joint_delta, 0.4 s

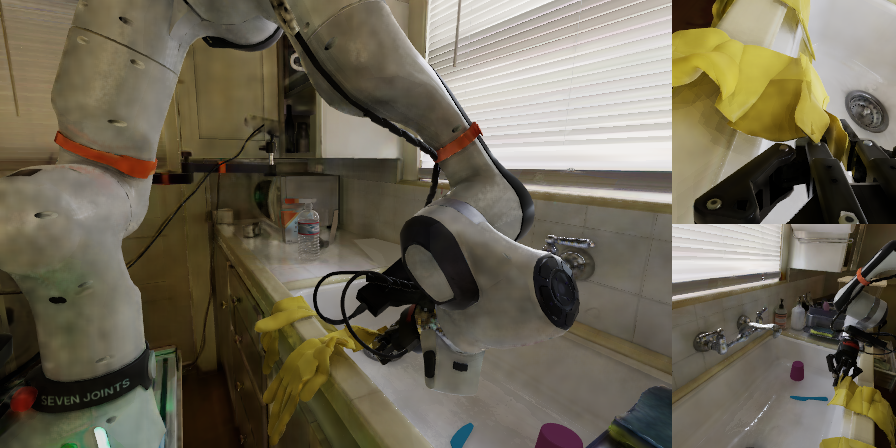R joints -12 20 -18 -131 53 103 0, 418 -39 207, -1 82 -57, 92 23 32, 12. Camera 108 -502 518, 42 89 -19, 91 -42 0

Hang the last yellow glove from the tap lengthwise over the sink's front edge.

R503499493501500493500488
